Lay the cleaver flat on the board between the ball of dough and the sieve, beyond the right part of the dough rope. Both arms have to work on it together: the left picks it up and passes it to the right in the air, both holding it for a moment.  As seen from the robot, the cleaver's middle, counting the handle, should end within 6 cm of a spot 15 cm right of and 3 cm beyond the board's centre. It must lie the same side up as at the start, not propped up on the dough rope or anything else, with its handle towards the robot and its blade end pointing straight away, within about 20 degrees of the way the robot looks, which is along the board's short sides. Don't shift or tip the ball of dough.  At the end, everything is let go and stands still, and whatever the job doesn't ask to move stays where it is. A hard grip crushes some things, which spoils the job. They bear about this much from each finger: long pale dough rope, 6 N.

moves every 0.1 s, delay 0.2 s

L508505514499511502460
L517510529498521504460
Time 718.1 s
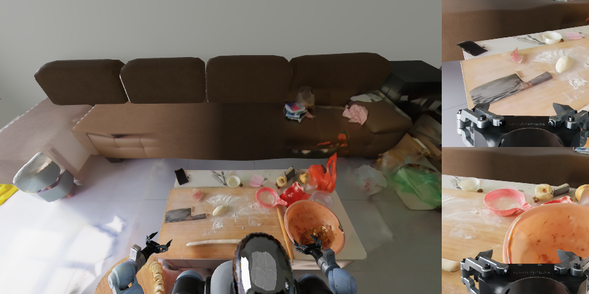C546 R608786339484559579598498521103e591747193 L412787342535557574591497460103e432758215

L518513536497525504460
L519516535497525504477e432472545
L517516536497525504489e433465551
L517519533495525504500
L517517534496524504500
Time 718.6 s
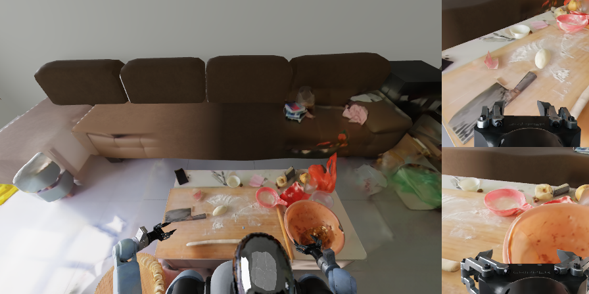C546 R608786339484559579598498521103e591747193 L423792358558563552566502425053e409751235

L517515536497524504500e463467576
L522524536497523504500e478476579
L523536535497522506500
L526539525498514503500
L525535520499505500500
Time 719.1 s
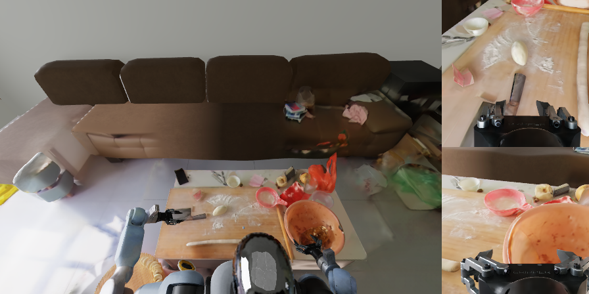C546 R608786339484559579598498521103e591747193 L434804374568571519526500404052e392740266

L512523507e503501513
L504507502e496493504
L495501500
L497501501
L498501500
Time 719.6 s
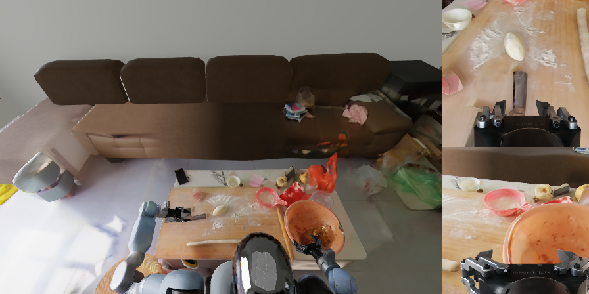C546 R608786339484559579598498521103e591747193 L441812379569570515522500402052e396744279

L498501501
hold
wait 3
L504511501
L508522502
L510523501
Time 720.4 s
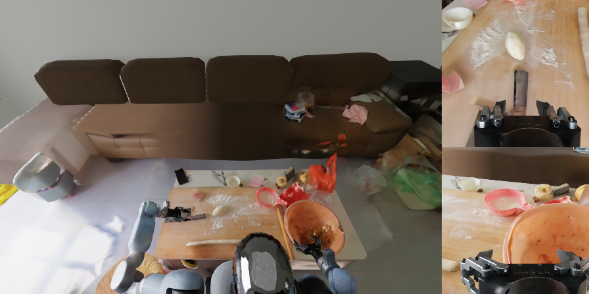C546 R608786339484559579598498521103e591747193 L440814380569571516522500402052e396744280

L507519501e500499504
L504513502e497495503
L503511499
L502505500
L501502501
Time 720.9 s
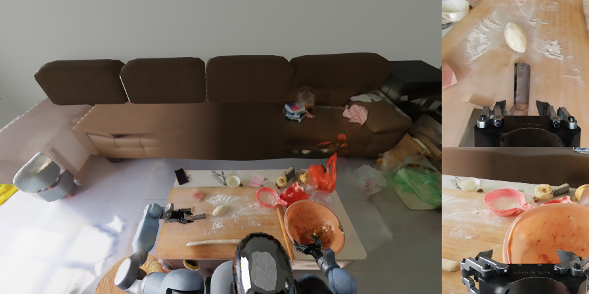C546 R608786339484559579598498521103e591747193 L444823380569571515522500402052e398746282

hold
hold
hold
hold
R500500500500500500460 L500501499500499500460
R500500500500500500460 L500501499500499500460
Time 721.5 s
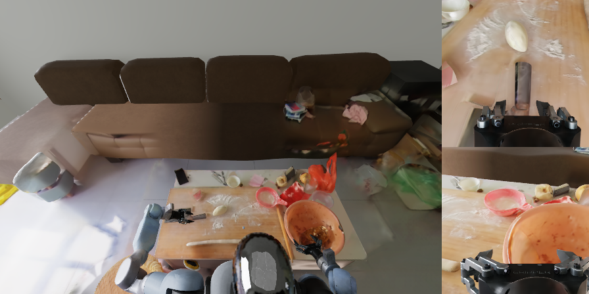C546 R608786339484559579598498521103e591747193 L444823381569571515522500402052e398746282

R500500500500500500460 L501500498500500500460
R500500500500500500478 L500501499500500501473
R500500500500500500490 L500501499500500501473
L500501499500500500473
hold
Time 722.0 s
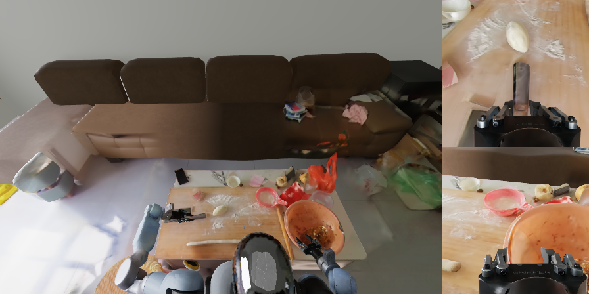C546 R608786339484559579598498521054e591747193 L444823381569570516523500403027e398746282

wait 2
R483500505500496500500 L501494499
R466500510499493500500 L501489500500501500490
R450498515499490500500e531497508 L502479501
R444497517500488500500e538498512 L504470504502502500490
R441499515499487500500 L511456505503505500490e487478503
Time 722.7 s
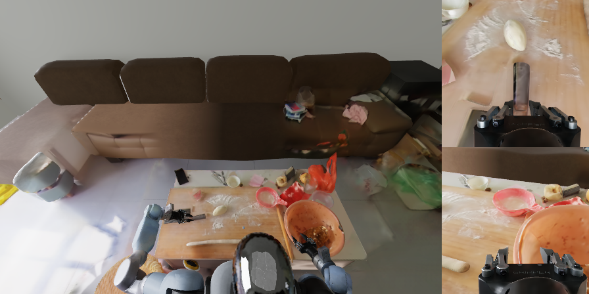C546 R597786343479560577596498528053e597748197 L444822379568572514522498403027e397744282

R443499516499488500500 L517447505503507501490e487475507
R442497517499488500500 L534452504504514504490
R442497517499488500500e591477554 L551462502504519505490
R442500513499486499500 L563475501504522505490
R442501513499486499500 L564484501505523505490e517500542
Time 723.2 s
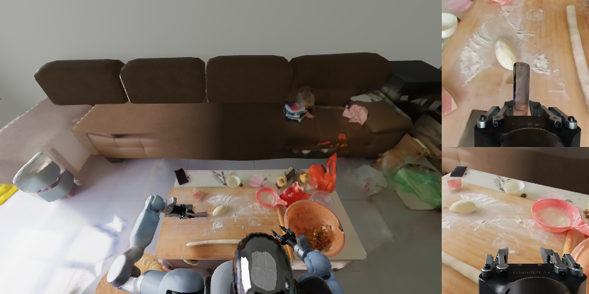C546 R568786351463562569588499547053e620747214 L454805378564577503505500400027e395738287

R444500516499488499500e554487592 L563488501504524505490e520498546
R445501515499488498500e540488596 L560489500504524507490
R447502517499488498500 L562489501504523506490
R447503519499488499500 L562489500504523506490
R453510524500491499500 L560490500503523506490e531474555
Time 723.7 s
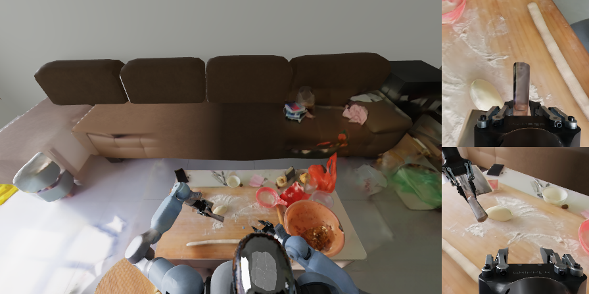C546 R538786358449564558575500566053e645743254 L484803376550585483464502407027e406738309

R457518526501494499500 L556491501503522507490e535468555
R468523523500497500500 L546493503503518506490
R478523521e484510532 L540493503503515505490
R490514512e494500520 L521494504501508503490e519483521
R498505504 L507494505e505488509
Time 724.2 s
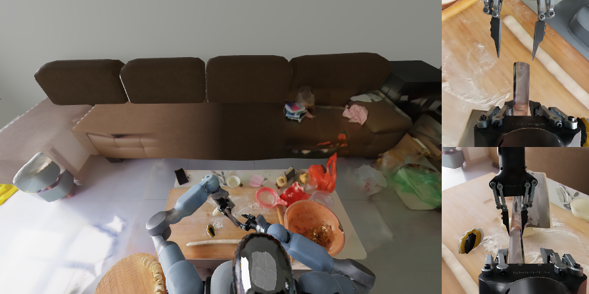C546 R519794369444564553569500573053e640749281 L510802374532590471433500426027e421731330

L498495506
L501495504
L502494504
L502494503
L502495503
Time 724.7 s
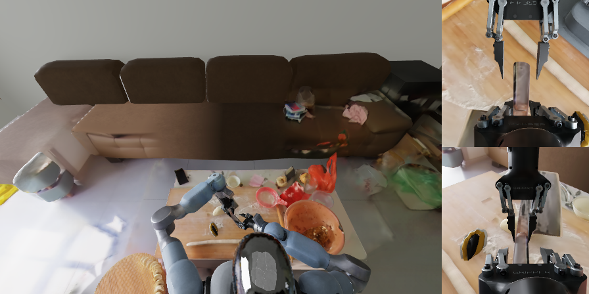C546 R518796370444564553569500573053e639749284 L512802375529591470431499428027e425728334

L501497502
L500498501
hold
hold
hold
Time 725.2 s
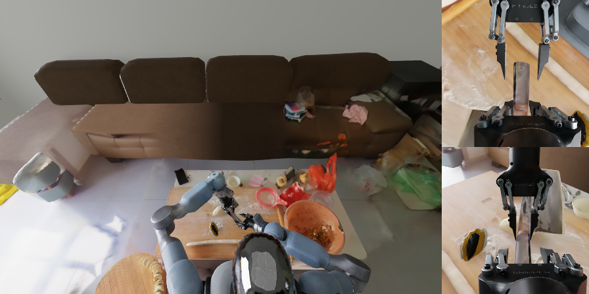C546 R518796370444564553569500573053e639749286 L512801375530591470431499427027e425728334

hold
R494507505
R488514510
R487515510e492501520
R490513509e496495521
R494510508
R493508506
R495504503e499496510
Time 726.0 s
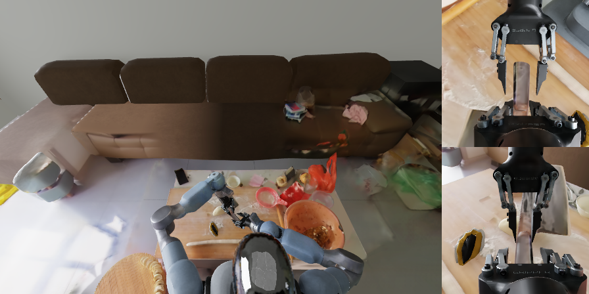C546 R513802374444564553569500572053e636749291 L512801375530591471431499427027e425728334

R498500501e501494508
hold
hold
R499500500500500500460
R499500500500500500460
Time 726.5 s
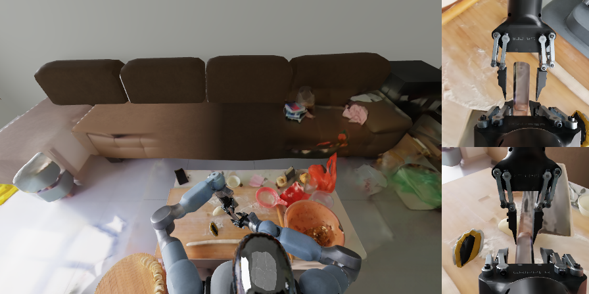C546 R512803375444564553569500572053e635748294 L512801375530591471431499427027e425728334

R499500499500499500460
R499500499500500500473
R500500500500500500473
R500500500500500500473
hold
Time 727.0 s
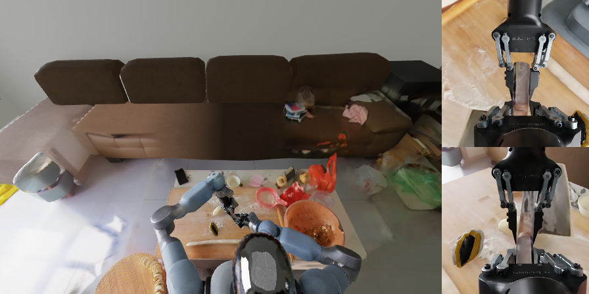C546 R512803375444564553569500573029e635748294 L512801375530591471431500427027e425727334

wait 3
L501500500500500500525
L500500500500500500525
L500501500500500500522
R499497501 L500502499500500500507
R499497501
R499497501
R499498501
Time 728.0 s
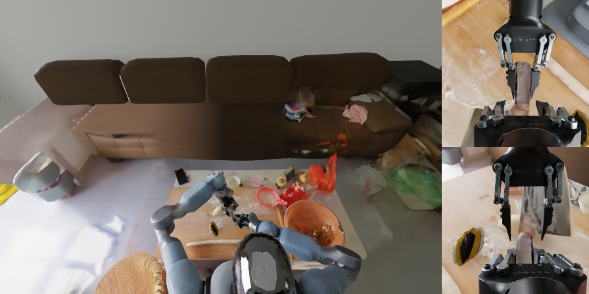C546 R512804374445565552569500573029e635749294 L512800376531591471432500427051e424725334

R500498501
L494487504
L488473508500499500500
R505503500498509498490e497501505 L477463514501495500500
R511507499497518497490e490510504 L469462515501493501500
R508509494496520497490 L463467513501491501500e473465490
R507511492495520497490 L462472511501490501500
R508512493494520497490e476521503 L466479508501490501500
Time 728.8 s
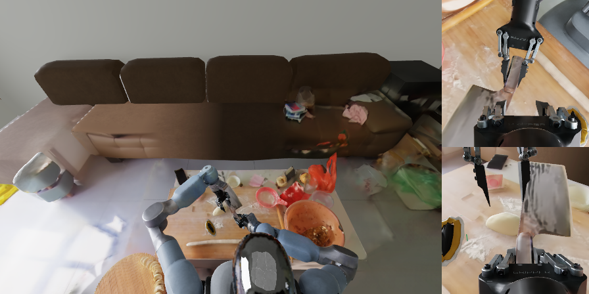C546 R517806375460568561583499556029e631752295 L501785381534590474439500421051e416715333

R510512495494520497490e476517509 L473482505500492500500
R510515496493519496490 L487489502500496499500e489480494
R510519497491519496490 L495496501e495480499
R508525497489514497490 L498500499
R505528499488508499490e488499515
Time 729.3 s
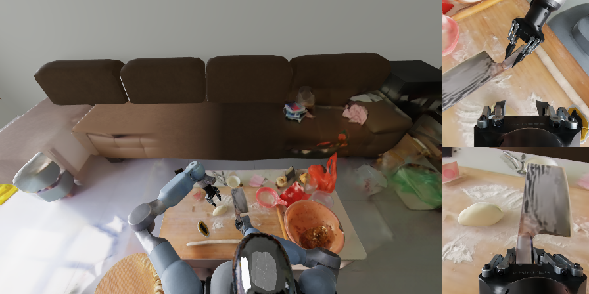C546 R523812373488578561598498521029e619762297 L490778383537590478449500414051e408706327

R505525500490504499490e498491519
R505518504494502498490 Le500481502
R503514502497501498490 Le501477502
R501513499498500499490 L495500501
R501509498e504491510
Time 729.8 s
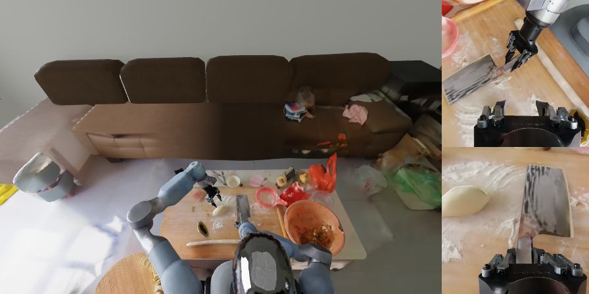C546 R524822373494586550599500513029e613763302 L489778383536591478448500414051e408701328

R501505498e504491510
R502503499
R502503499
R502503499
R501503499
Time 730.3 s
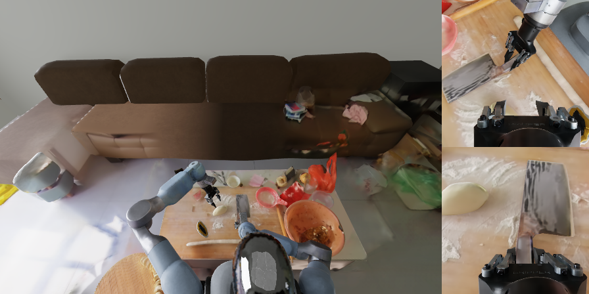C546 R524824373493587549599500513029e614762304 L489778383536591478448500414051e408699328

R501502499
hold
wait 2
R500500500499500500521
R500500500499500500521
R500500500500500500518
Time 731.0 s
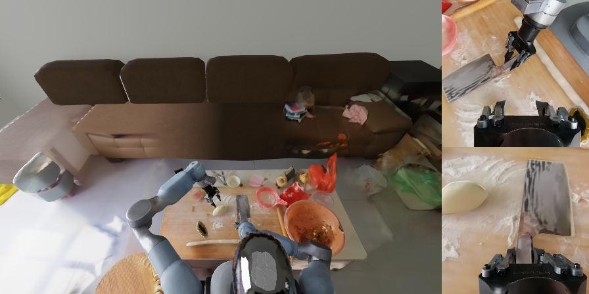C546 R524825373494587549599500513030e614762304 L489778383536590478448500414051e408698328

R500501499500500500505
hold
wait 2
R500487493
R501474486
R500458482
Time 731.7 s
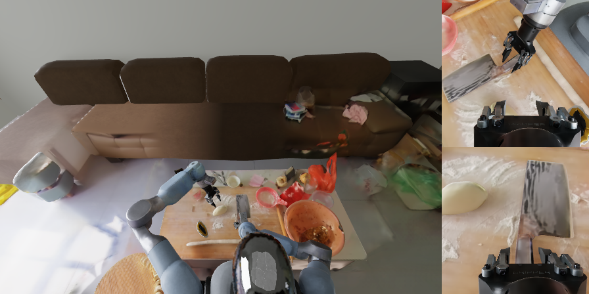C546 R525823372495587548599499513048e615758307 L489778383536590478448500414051e408698328

R501451480e519450545
R499451484e522416571
R505453492504498498500
R503473495503498499500
R501490500e501482510
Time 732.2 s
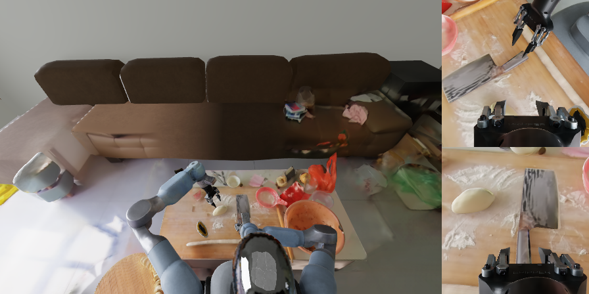C546 R525802362494588548599500512048e620742320 L489778383536590478448500414051e408698328

Re500493504
hold
hold
hold
hold
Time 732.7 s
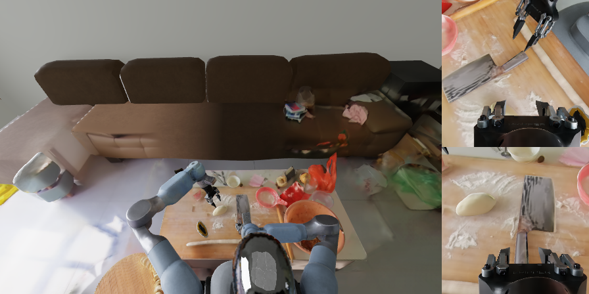C546 R526800362494587549599500513048e621732326 L489778383536590478448500414051e408698328

hold
hold
hold
hold
hold
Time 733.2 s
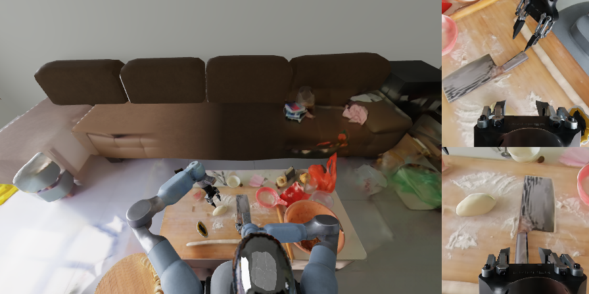C546 R526800362494587549599500513048e621732326 L489778383536590478448500414051e408698328

hold
hold
hold
hold
hold
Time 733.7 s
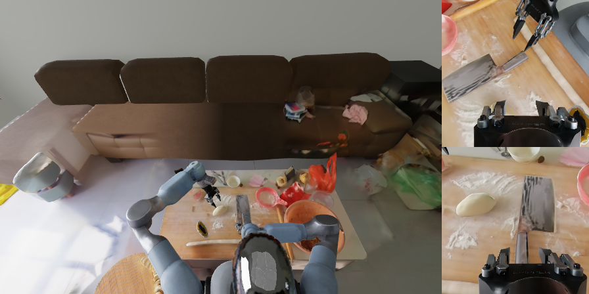C546 R526800362494587549599500513048e621732326 L489778383536590478448500414051e408698328

done
